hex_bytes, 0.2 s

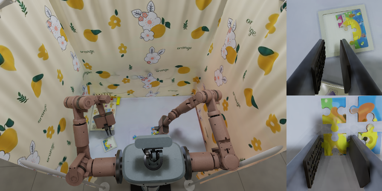R 96 1272 488, -24 97 0, 2 0 100, 34. L -308 1204 460, 14 87 -47, -96 1 -28, 17. Camera 1288, -2 82 57, 100 3 0

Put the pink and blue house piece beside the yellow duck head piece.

7FB8038068008008007F2800800800800800800CEF
